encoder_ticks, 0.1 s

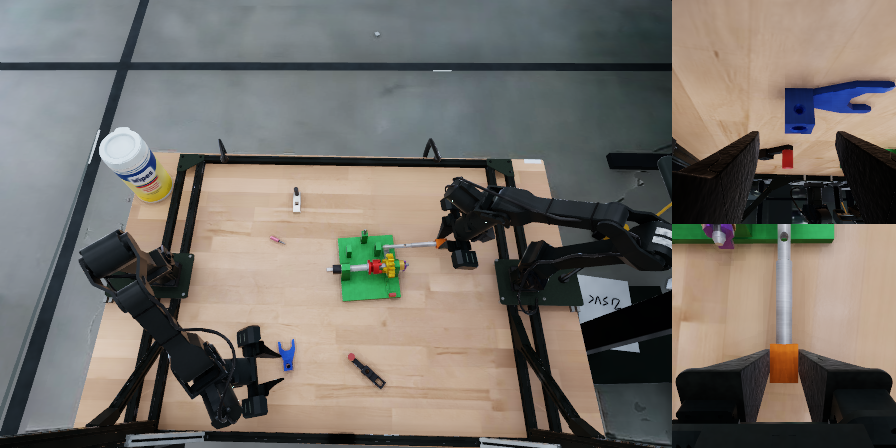R joints -32 67 30 -35 -13 145, 88 -251 61, -3 38 -93, 100 8 0, 22. L joints -52 107 52 -12 -40 124, -226 153 48, 13 -69 -71, 98 19 0, 46. Camera -290 17 1021, 41 1 -91, 1 -100 0
1682,2809,2393,1651,1902,3694,22,1460,3267,2637,1912,1590,3462,46

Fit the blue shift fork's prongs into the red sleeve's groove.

1682,2809,2392,1651,1901,3694,10,1472,3304,2629,1968,1591,3481,46
